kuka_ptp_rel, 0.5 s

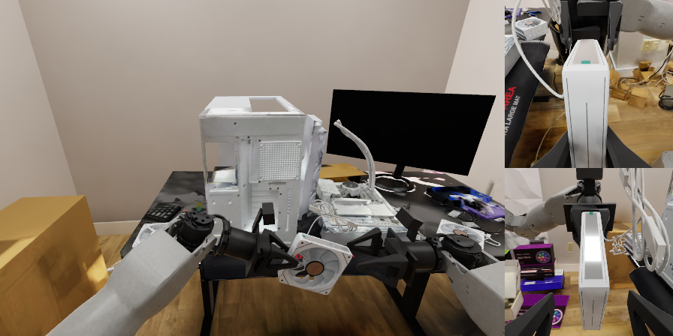R joints -22 -40 13 98 -44 -19 74, 560 -162 204, 1 100 -1, 100 -1 -1, 59. L joints 40 35 -37 -102 34 34 58, 563 -23 194, 0 -94 -35, -100 1 0, 25. Torso joints -486. Base. Camera 146 59 572, 93 0 -38, -1 -100 0

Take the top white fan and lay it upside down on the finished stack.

R: PTP_REL {A1 9.26, A2 -0.94, A3 -9.13, A4 1.45, A5 -7.53, A6 -5.50, A7 -7.42}
R: GRIP(60.5)
L: PTP_REL {A1 -1.83, A2 7.34, A3 2.41, A4 -5.98, A5 -3.95, A6 -0.47, A7 -3.59}
L: GRIP(0.0)
